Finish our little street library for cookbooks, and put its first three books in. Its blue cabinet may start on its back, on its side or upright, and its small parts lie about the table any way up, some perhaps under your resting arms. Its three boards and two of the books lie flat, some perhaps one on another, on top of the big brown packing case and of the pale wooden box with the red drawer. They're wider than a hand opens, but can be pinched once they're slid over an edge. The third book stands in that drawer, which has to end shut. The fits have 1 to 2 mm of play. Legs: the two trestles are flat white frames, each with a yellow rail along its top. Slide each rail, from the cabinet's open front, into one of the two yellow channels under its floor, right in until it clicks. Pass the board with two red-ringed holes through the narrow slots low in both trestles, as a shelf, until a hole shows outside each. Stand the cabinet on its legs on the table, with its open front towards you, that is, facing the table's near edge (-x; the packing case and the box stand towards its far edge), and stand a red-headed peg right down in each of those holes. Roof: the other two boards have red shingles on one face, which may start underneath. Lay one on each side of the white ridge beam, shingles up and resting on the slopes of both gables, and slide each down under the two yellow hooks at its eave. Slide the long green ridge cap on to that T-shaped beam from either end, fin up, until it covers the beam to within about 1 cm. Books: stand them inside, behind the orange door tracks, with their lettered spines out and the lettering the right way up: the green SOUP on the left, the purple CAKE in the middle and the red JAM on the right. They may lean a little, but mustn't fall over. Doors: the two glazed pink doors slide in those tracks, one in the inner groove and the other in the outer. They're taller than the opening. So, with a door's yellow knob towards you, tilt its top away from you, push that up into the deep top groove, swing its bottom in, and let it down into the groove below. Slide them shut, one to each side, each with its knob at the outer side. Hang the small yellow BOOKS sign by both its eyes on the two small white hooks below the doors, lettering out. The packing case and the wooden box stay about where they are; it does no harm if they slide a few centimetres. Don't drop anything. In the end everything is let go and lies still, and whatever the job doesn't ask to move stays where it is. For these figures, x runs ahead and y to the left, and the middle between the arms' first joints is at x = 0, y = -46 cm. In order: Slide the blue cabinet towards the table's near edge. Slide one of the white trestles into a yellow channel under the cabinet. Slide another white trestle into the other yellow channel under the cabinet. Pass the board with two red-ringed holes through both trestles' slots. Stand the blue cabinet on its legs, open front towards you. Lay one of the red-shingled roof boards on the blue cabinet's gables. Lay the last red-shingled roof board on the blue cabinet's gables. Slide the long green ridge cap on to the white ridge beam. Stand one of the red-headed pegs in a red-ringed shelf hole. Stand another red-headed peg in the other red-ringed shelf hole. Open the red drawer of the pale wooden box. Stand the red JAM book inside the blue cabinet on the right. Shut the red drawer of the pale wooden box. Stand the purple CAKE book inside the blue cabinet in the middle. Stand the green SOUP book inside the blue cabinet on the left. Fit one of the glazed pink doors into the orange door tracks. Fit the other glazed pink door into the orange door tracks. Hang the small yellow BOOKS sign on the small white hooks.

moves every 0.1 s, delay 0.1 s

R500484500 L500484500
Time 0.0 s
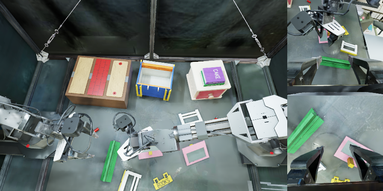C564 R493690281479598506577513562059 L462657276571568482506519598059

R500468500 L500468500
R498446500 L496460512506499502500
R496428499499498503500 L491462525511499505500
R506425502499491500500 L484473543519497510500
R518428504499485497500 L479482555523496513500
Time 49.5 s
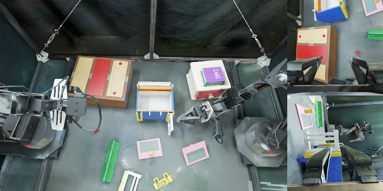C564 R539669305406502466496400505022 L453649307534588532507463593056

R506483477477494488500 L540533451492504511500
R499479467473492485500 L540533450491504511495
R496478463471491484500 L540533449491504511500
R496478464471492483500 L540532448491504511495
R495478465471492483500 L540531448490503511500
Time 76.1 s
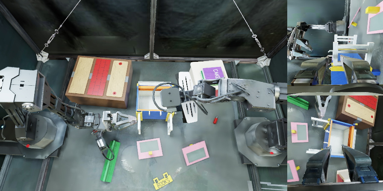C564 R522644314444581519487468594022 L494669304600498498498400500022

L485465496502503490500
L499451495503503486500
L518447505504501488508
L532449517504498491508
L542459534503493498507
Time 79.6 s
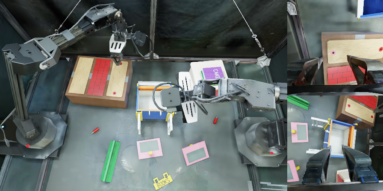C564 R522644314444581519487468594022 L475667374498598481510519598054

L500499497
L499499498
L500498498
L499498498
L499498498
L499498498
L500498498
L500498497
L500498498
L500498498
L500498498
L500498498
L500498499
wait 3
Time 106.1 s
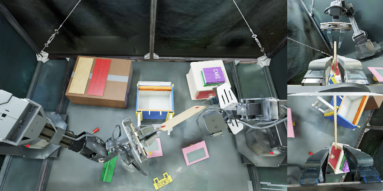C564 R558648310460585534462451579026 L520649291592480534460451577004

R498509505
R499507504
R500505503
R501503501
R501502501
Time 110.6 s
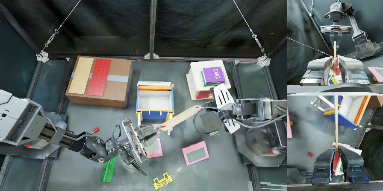C564 R557651311461585534462451579003 L520649291592480534460451578017

hold
hold
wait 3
L499498500
hold
hold
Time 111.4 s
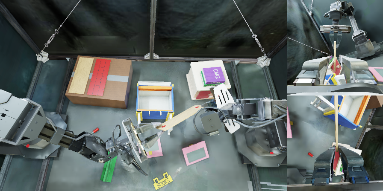C564 R557651311461585534462451579003 L520649291592481535460451578018

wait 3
R503495496495503502498 L487503495
R505491492490507503498 L474505490
R509491485482511505498 L467504482500502499500
R511494481476514507498 L464502479499504499500
R510506477473516508498 L464492474496508499500
R508517476472517509498 L464484469495512500500
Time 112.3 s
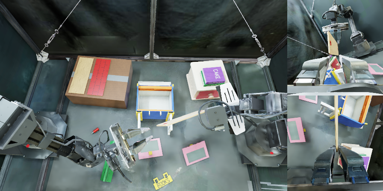C564 R559648306458588521476467591003 L509649286593480532462451579018

R509537477473518508498 L462480460489518501500
R508548480474520508498 L461482455485523503500
R507537487483514504498 L468489453481526507500
R504519494492507501498 L476495453478526511500
R504509497497502499498 L487501455477525515505
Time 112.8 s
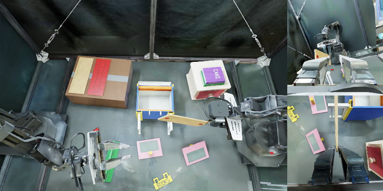C564 R561660299449586503502498600003 L492639266599489503494473596018

R503506498 L493504455477523517505
R504506498 L501506459477520521500
R504506498 L507502460477518522500
R504506499 L513500467479515524500
R503506499 L517499476481511526500
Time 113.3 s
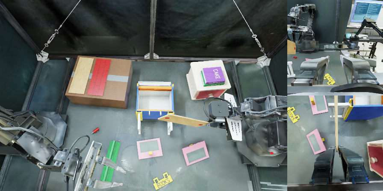C564 R561660298448586503503498600003 L491640250596512474524511596023

R503506498 L520498487483506528500
R503506498 L521498495485503529500
R504506498 L523498508486499530505
R504506499 L523500518488495531505
R504506499 L523503533491490532500
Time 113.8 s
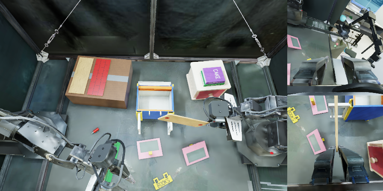C564 R561660298448586503503498600003 L498638246582542461518547587026

R504506499 L522504543494486532500
R504506498 L518505554495483531500
R504506498 L515505559496480530500
R503505499 L511506564497477529500
R502504499 L507507566497476528500
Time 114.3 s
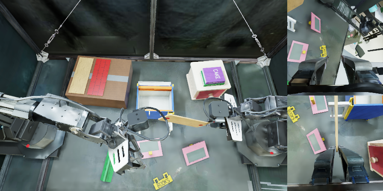C564 R562661298449586503503499600003 L505639265562573472472554579027

R502503499 L502508569498474526500
R502503499 L499508570498473525500
R502504499 L495510569498472524500
R502503499 L492512569499471524500
R502503499 L489516567499470523500
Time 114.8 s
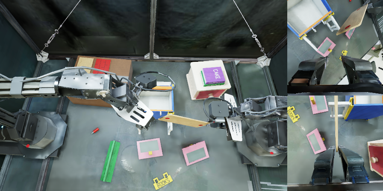C564 R562661298449586503503499600003 L504643293537592488425537556027

R502503499 L486519566500470522500
R502503499 L485527563500470521500
R502503499 L485534560500470520500
R502503499 L488548546500476517500
R501503499 L491558534501481513500
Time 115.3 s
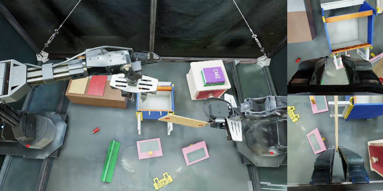C564 R562661298449586502503499600003 L498654320509600498402509515027

R501502499 L495542518501490508500
L497522509501495505500
L498508504500498502500
L498505503
L498505503
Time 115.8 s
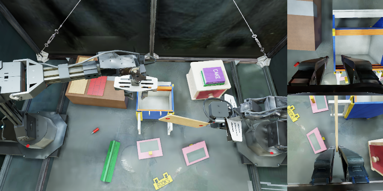C564 R562662298449586502503499600003 L497665325501600500400501504027

L498504503
L498504503
L499503503
L499503502
L499502502
L499502502
L499502502
L499502502
L499502502
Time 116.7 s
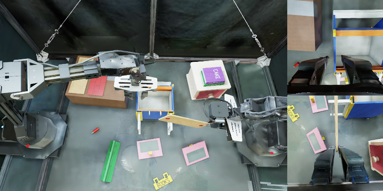C564 R562662298450586502503499600003 L496666326500600500400500503027

hold
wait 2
L500509501
L500518500
L500516500
L500516500
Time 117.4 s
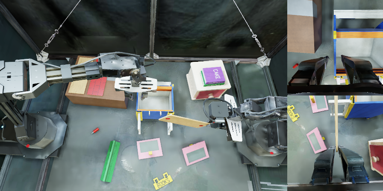C564 R562662298450586502503499600003 L497670326500600500400500503027

L499516500
L499517500
L499511500
L499510500
L499509500
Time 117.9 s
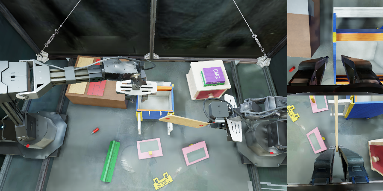C564 R562662298450586502503499600003 L497675326500600500400500503027

L499510500
L499509501
L499510500
L499509500
L499507500
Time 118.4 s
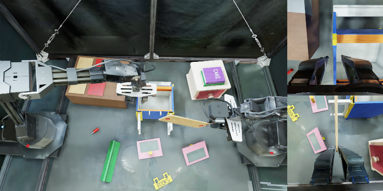C564 R562662298450586502503499600003 L497679326500600500400500503027

L499504499
L499502500
hold
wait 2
L499501500500500501472
L499500500500500501472
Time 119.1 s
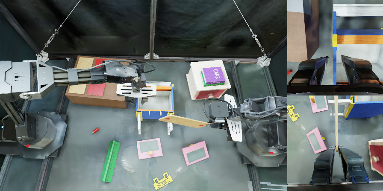C564 R562662298450586502503499600003 L496680326500600500400500503014

L500500500500500500485
L499499500500500500496
L500499500500500500495
L500500500500500500495
hold
L500499500
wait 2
R508503509500504500498
R516505517500509500498
R523508525500514500498
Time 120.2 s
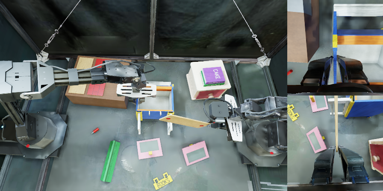C564 R565663300450586504507500600003 L496680326500600500400500503005

R527511526500515499498
R530512525500516498498
R531513523500516498498
R532515520500516497498
R533516519500516496498
